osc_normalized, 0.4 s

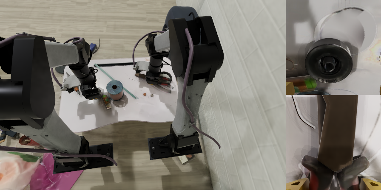R 354 -146 15, 0 -1 -100, 95 -33 0, 44. L 298 153 63, 2 -1 -100, 98 20 2, 77. Camera -22 -4 650, 40 -11 -91, -13 -99 7

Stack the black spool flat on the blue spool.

[0.000, 0.000, 0.000, 0.000, 0.000, 0.000, 1.00, -0.009, -0.012, -0.114, 0.006, 0.005, -0.004, -0.67]
